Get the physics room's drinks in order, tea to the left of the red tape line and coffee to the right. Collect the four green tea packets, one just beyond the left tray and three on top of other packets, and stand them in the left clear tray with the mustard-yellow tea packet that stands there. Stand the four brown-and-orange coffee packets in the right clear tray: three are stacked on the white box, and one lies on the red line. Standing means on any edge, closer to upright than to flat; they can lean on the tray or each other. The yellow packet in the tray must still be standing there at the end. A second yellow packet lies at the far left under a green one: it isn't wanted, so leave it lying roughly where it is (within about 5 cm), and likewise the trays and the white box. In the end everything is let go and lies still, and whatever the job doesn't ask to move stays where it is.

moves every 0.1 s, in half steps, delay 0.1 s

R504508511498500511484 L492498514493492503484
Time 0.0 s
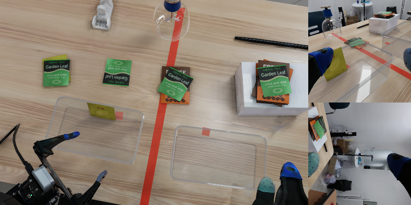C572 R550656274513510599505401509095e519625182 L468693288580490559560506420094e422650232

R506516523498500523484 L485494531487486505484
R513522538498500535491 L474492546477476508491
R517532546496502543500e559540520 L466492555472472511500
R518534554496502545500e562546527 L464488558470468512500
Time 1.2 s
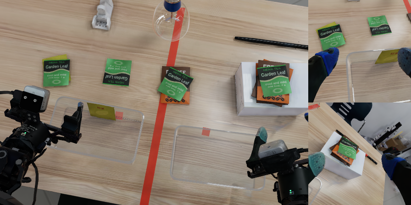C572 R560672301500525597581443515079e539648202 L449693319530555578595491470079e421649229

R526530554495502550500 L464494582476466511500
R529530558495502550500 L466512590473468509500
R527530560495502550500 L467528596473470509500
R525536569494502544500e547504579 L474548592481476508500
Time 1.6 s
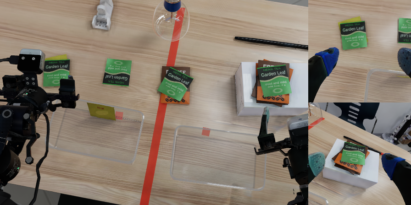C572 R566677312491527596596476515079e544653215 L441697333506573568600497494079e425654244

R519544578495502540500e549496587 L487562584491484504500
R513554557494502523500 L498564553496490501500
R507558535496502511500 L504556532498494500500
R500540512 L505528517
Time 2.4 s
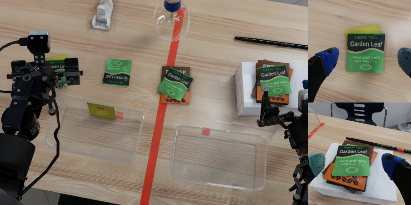C572 R569689325486528595599500514079e550654233 L437713346496579561600501506079e434655263

L503498504
L503498504
hold
hold
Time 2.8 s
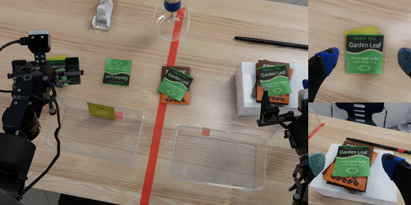C572 R569689326486528595599500514079e550654233 L437713346496579561600500506079e434655263

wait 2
R498518500
R496536499502502502500
R496544499
R496542501
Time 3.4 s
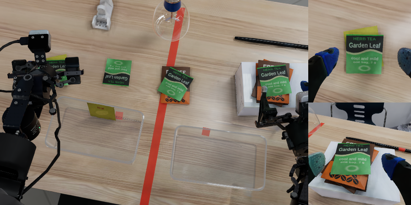C572 R568693326486526596599500514079e550654235 L437713346496579561600500506079e434655263

R499528504
R501522504
R498512502
R500506500e508496499
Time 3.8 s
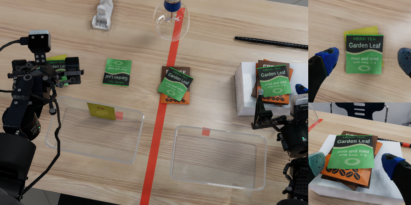C572 R568698326487526596599501514079e550653239 L437713346496579561600500506079e434655263

R500504498e507496497
R502504498
R504502497
R504502497
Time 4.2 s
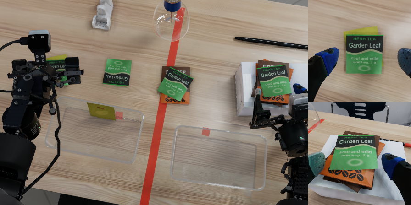C572 R567698327486525596599501514079e551653239 L437713346496579561600500506079e434655263

R504502497
R504502499
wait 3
R500502500498500498481
R500502498498500498481
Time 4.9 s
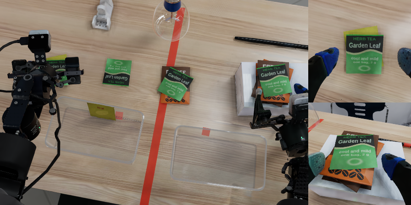C572 R567698327486526595599500514070e551653239 L437713346496579561600500506079e434655263

R500498500500500500489
R497504496
R497504496
R498502498
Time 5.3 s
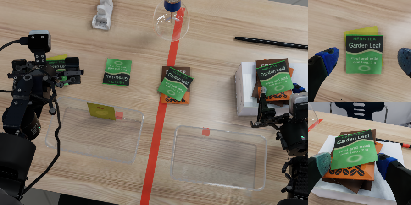C572 R568698327487526596599500514062e551653239 L437713346496579561600500506079e434655263

R493482493498496498507
R488464490493494497500
R458444483490484490500
R430428483489476486500
